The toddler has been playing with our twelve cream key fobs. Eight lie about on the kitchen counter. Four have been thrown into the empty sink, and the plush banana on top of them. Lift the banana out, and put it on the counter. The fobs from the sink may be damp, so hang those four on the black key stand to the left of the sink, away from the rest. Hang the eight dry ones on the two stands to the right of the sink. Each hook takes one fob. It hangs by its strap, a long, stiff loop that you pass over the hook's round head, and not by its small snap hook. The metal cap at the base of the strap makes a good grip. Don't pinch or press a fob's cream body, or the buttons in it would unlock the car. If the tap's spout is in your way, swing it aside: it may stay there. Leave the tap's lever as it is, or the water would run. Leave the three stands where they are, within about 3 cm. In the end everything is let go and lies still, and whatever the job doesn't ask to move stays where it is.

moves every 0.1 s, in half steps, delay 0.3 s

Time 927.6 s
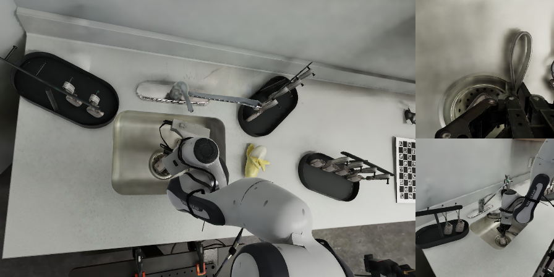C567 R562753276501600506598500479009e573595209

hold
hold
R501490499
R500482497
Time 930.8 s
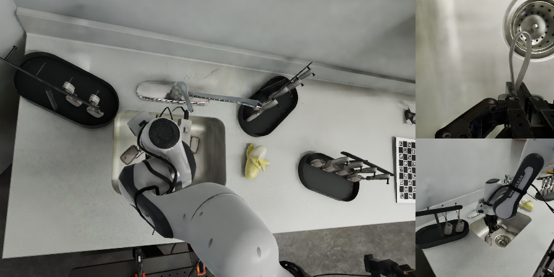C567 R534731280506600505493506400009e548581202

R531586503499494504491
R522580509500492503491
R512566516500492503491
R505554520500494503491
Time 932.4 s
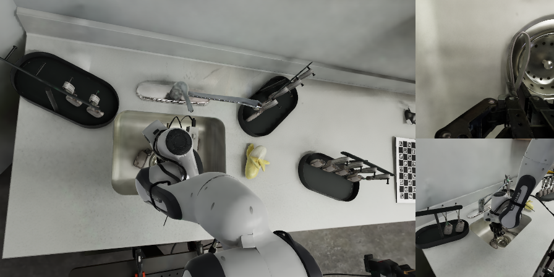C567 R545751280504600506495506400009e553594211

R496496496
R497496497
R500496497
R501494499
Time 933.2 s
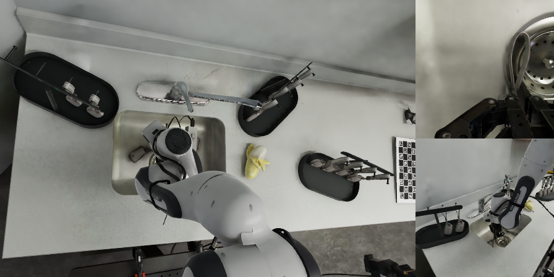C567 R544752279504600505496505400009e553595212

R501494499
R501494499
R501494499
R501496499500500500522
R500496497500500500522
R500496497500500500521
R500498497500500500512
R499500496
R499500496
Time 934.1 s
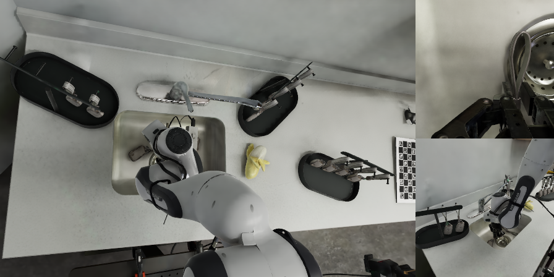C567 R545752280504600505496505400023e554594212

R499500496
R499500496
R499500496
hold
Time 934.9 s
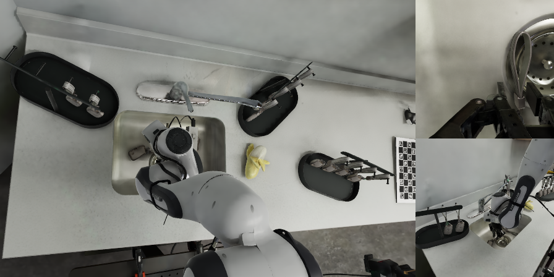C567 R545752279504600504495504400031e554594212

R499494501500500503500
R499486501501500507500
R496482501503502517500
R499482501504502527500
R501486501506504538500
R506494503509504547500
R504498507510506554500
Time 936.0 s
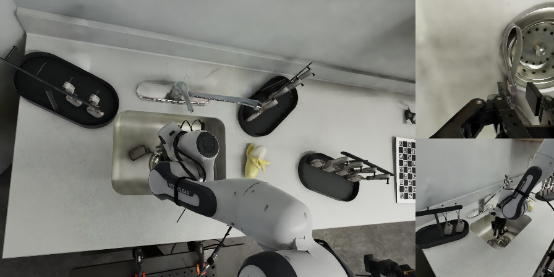C567 R544746277478597505491503400031e577594207

R481518524512510558500
R483516528509508547500
R487516532508506537500
R488518534507506524500
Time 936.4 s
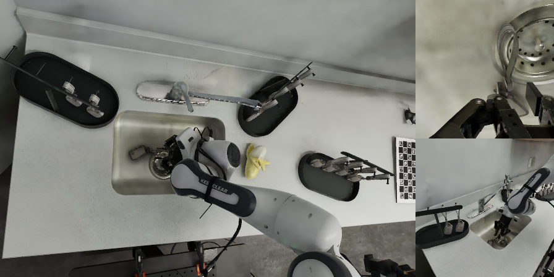C567 R543747276453588510487504401031e600604200

R490520532505504514500
R491520528504502510500
R494520525503502506500
R500518523
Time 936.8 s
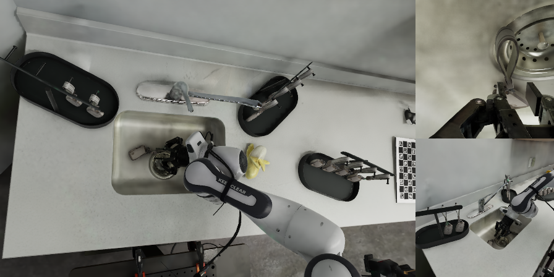C567 R542748276440579513484504401031e613615194

R502518523
R504516521
R504516521
R504516521
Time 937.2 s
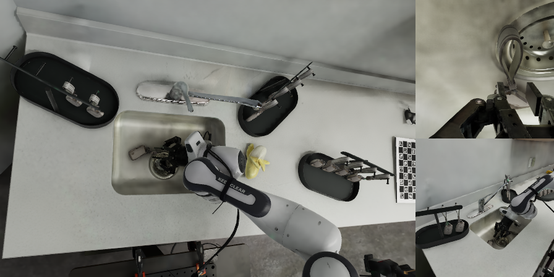C567 R541749277438577514483504401031e613617194

R502516520
R501514518
R500512511
R498508507
hold
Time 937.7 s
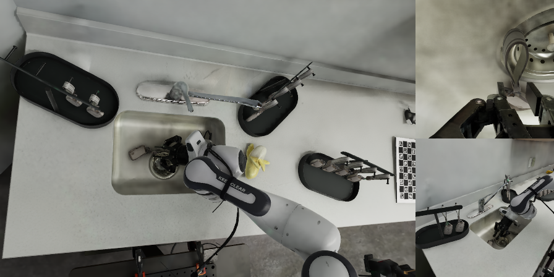C567 R541750278438577514483505402031e613619195

hold
R501498499
R503496497
R503496497
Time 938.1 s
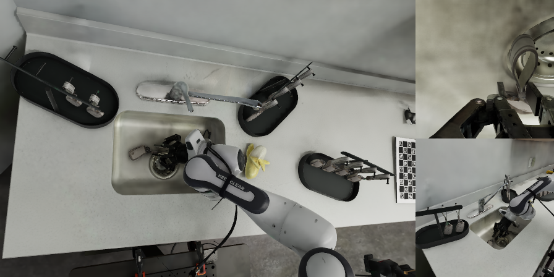C567 R541751280437576515482505402031e614621195

R504496496
R504496496
R503496497
R503496497
R503496497
R507496493
R509496489
R509498489500500500469
R506498489500500500469
R504500487500500500472
R503500489500500500483
R503500489500500500491
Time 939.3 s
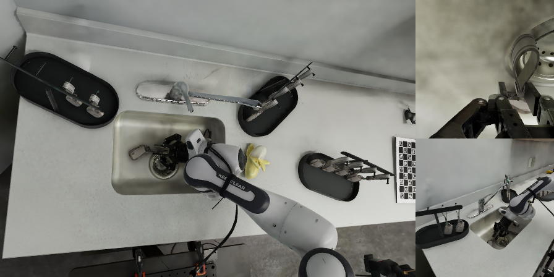C567 R542751280437576515483505402023e614621195

R503500489500500500491
R503500489500500500491
R503500492
R503498494
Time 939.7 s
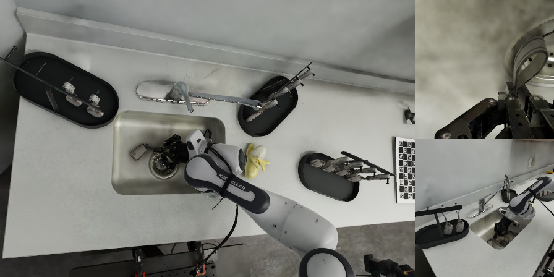C567 R542751280437576515482505402009e614621195

hold
hold
hold
R499500504
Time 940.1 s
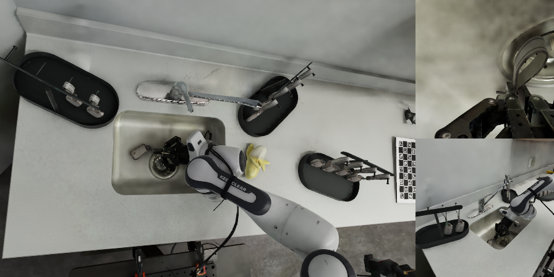C567 R542751278437576515482504402009e614621194

hold
R499502504
R499494504503500492491
R499484504505500485491
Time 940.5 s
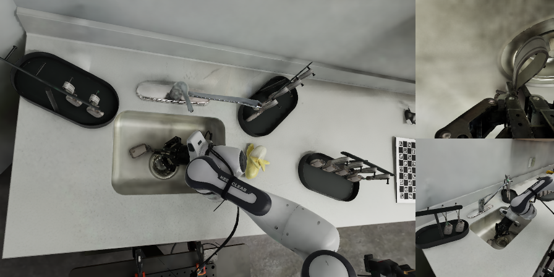C567 R542751278437576515483505402009e614620194

R496462504506500466491
R494444503507502452491
R487406501507502438491
R486372503508502428491
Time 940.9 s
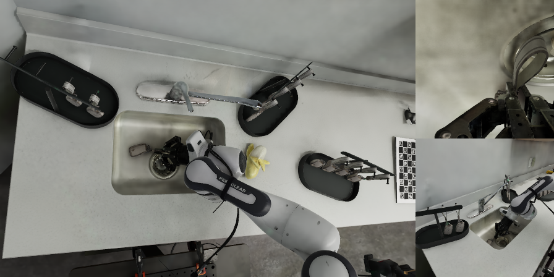C567 R542749279439578516484508402009e612617195

R482336504508504436491
R479308507507508449491
R473298507498524472491
R476308498487538490491
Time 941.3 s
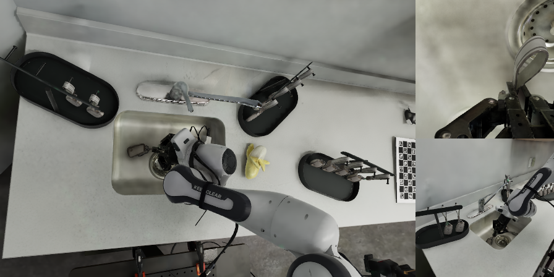C567 R539740280461590519489515402009e594598200

R463326502477554508491
R445338509470564521491
R423362538463574533491
R410378571457582542491
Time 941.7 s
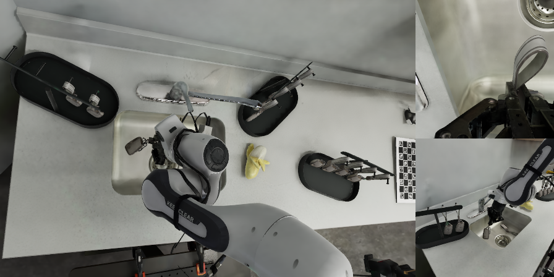C567 R532711283476595522483518403009e571573191

R414400616451586547491
R421420649447588551491
R421432668444590554491
R418442677441590554491
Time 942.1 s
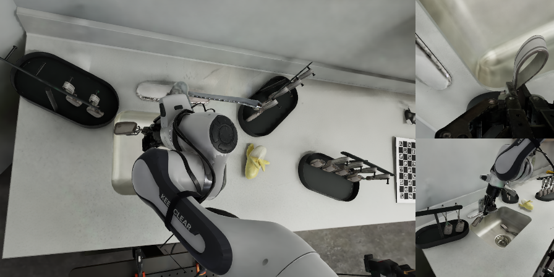C567 R523690287472595516448499414009e564565182

R392458668438586551491
R368466660438582548491
R342484641440578541491
R324498626441574537491
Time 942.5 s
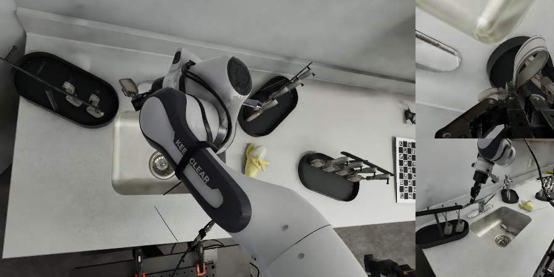C567 R514676307459590510420469449009e564572192

R320514604449564527491
R324522589453556520491
R352528568463544516491
R379530553472536511491
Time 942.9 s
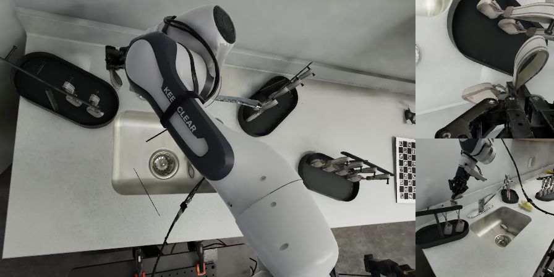C567 R494671324447585506415448493009e558587206

R414532538480524508491
R437530527484518507491
R457526519489512505491
R469524514490508504491
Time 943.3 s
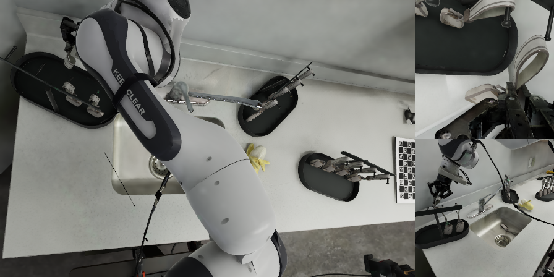C567 R472673331444583504419444520009e546601215

R476520509491506503491
R480520508493504501491
R484518507493504501491
R489518505493504501491
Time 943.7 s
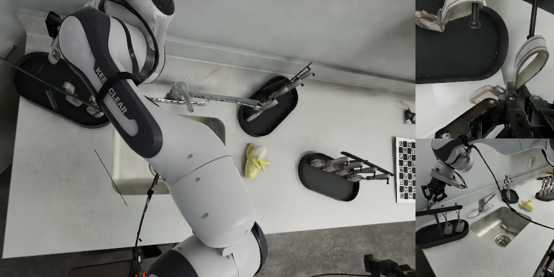C567 R465675333443582504421443525009e542607216

R491518506493504501491
R494518506493504501491
R494518506493502501491
R494518506493502501491
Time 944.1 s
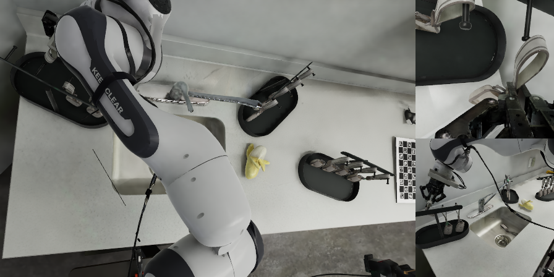C567 R464675333442582504422443526009e541608217

R493514510
R495502515
R498490516
R501482513
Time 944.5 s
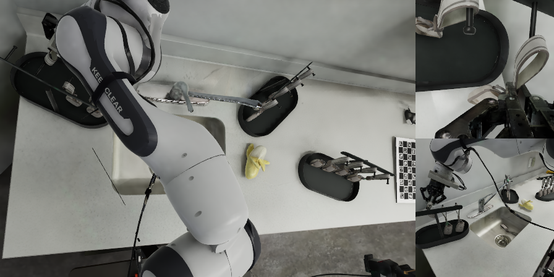C567 R463677332443582501421445527009e540610217

R504482507
R503488503
R503496500
R501502496
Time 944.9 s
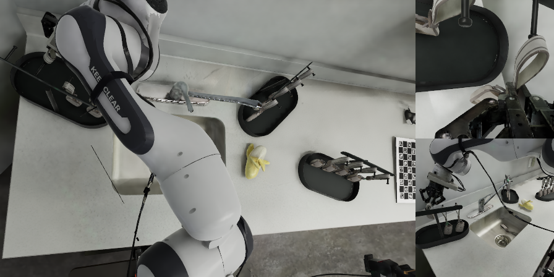C567 R463678333442581502422444528009e539614218

R501504496
R501504496
R501504496
R501504496
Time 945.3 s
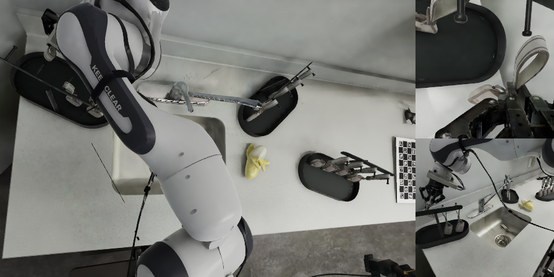C567 R463677334442581502422444528009e539614218

R501504496
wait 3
R501496501
R501496501
R501496501e507488499
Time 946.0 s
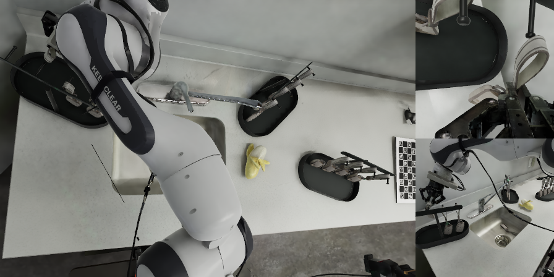C567 R463678333442581502422444528009e539614218

R496498499
R490500496
R486500491
R485502490
R486500491
R490498493
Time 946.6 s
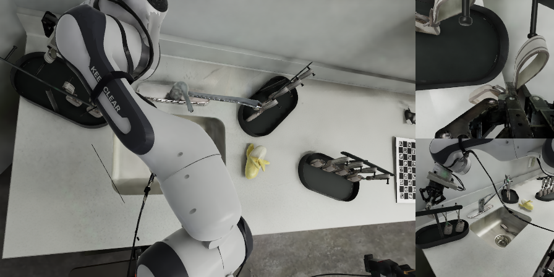C567 R463678333443582502422444528009e539614218

R493496496
R494494497
R496494499
R496494499
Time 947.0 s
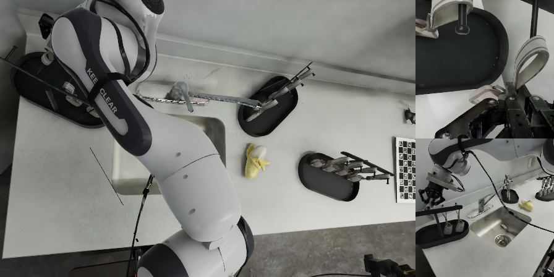C567 R461679332443582502422445528009e539613218

R496496499
hold
hold
hold
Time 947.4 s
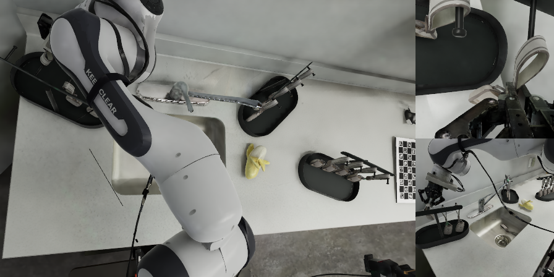C567 R461678332442582502422444528009e539612217

R496502496
R492504491
R489504488
R490504487
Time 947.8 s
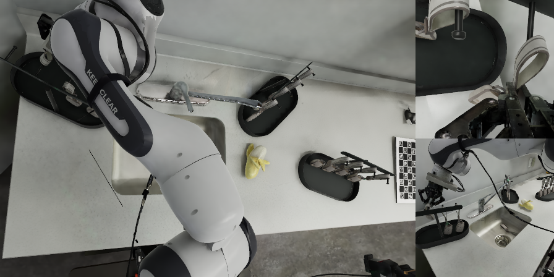C567 R461678332442581502422444528009e539611217

R493502490
R497500494
hold
hold
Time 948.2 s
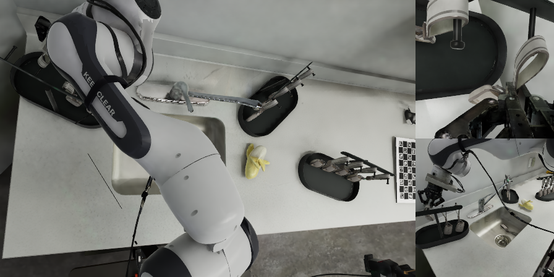C567 R460679330442582502422444528009e539610217

hold
hold
hold
hold
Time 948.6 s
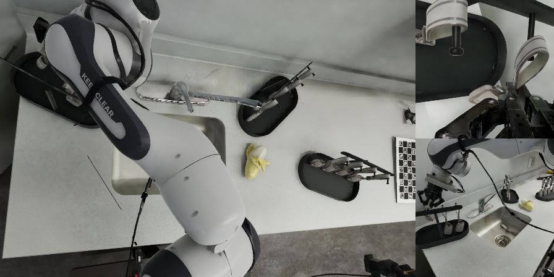C567 R459679330442582502422444528009e540608217

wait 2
R493502496
R490504493
R485506484
R481508477
R481506474
R479506473
R482502478500500503534
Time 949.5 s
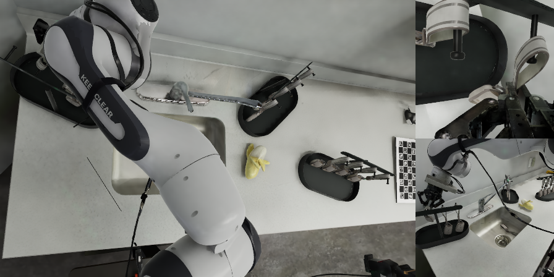C567 R459680329442582502422444528009e540608216

R485500484500502503534
R489498488500502503533
R493498490500500503524
R497498494500500503515
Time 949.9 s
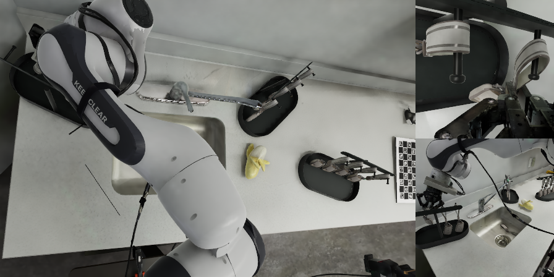C567 R457681326443582503421445528015e540605215

R499498496500500503505
R511494506
R522488515
R559476521
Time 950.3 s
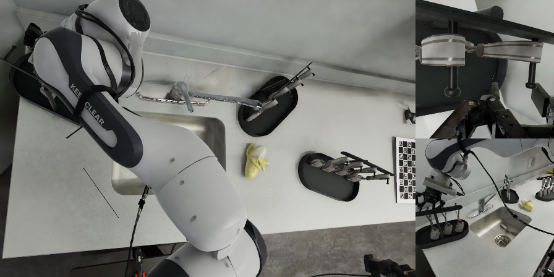C567 R456681325443582503422444528044e540604215

R590466524
R626468498499496501500
R649472467499492499500
R654490424500488489488
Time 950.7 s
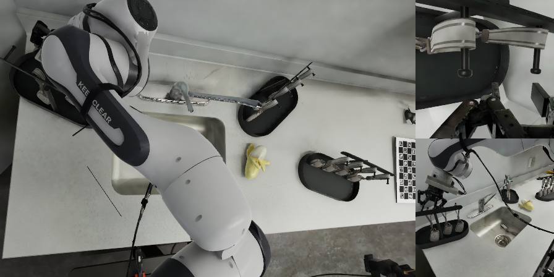C567 R461680328443582505422444529043e542602215

R650504391502484479488
R638518367505482468490
R631526357508482462500
R633536355511482456500
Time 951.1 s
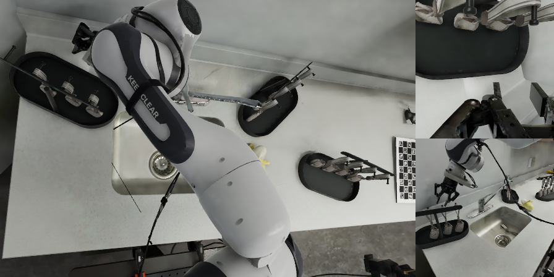C567 R483677328445583506421446529036e552594211

R641540355511482451500
R648540363511480451500
R651536368511478451500
R655532381508476453500
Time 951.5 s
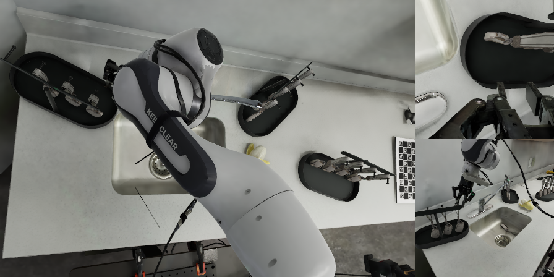C567 R502681310458591504412458523031e557578199

R658528390505476456500
R660526404502476459500
R661526417501476463500
R661536431499476467500
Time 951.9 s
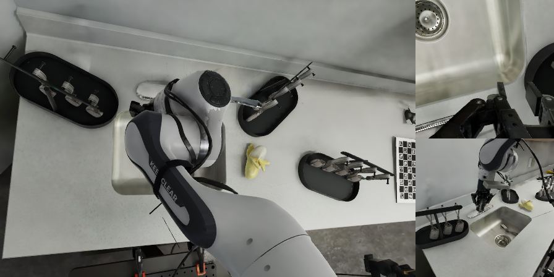C567 R524688291480598504403480516031e556567186

R658544442498476472500
R646570456495476477500
R634592468495476480500
R602624488493478484500
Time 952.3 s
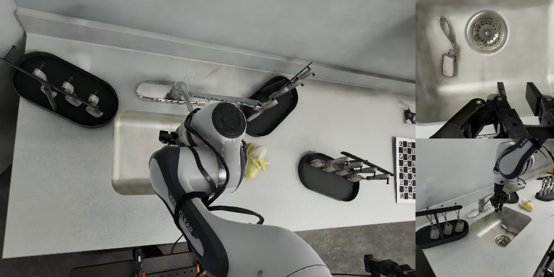C567 R549694277498600501400498508031e558563179

R575654503495480489500
R545674518494484494500
R528684526497488497500
R515668536500492497500
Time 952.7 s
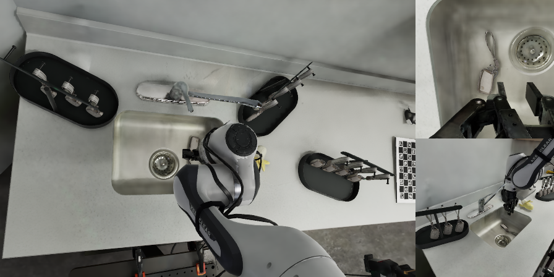C567 R569707269508600498400508501031e562565182

R509650544500494497500
R506614547501494496500
R506586547500494494500
R508554543502494493500
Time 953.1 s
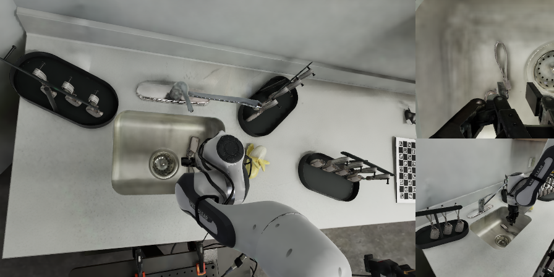C567 R574730266508600496400508498031e566575195

R508532540503494494500
R506518538503494494500
R508514534503494494500
R508514534503494494500
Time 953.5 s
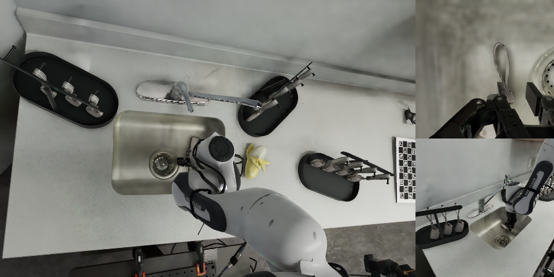C567 R573742267508600496400508497031e567583203

R508514531501494496500
R505514528
R502514520
R503510511
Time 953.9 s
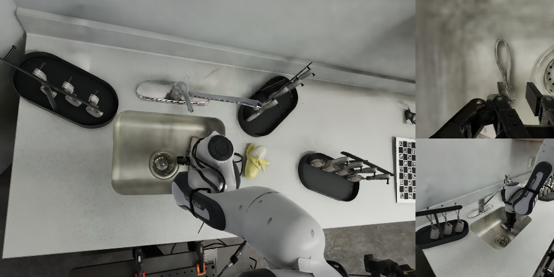C567 R574742268509600497400509496031e567584204

R503504503
hold
R501494496
R500494494
